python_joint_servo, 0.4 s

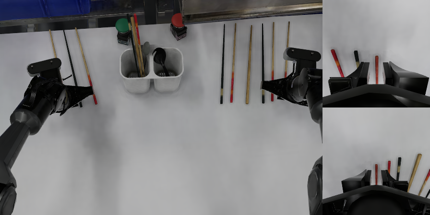R joints -6 126 -88 0 43 3, 471 -348 35, 26 -3 -96, 15 99 1, 20. L joints -16 122 -83 10 44 -36, 447 215 33, 27 7 -96, -27 96 0, 21. Camera 108 -30 1019, 31 0 -95, 1 -100 0
right.servo_j([-0.099, 2.204, -1.528, 0.002, 0.747, 0.047])
right.gripper.move(0.020)
left.servo_j([-0.282, 2.134, -1.451, 0.179, 0.759, -0.628])
left.gripper.move(0.021)

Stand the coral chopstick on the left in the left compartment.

right.gripper.move(0.019)
left.servo_j([-0.280, 2.168, -1.417, 0.195, 0.690, -0.653])
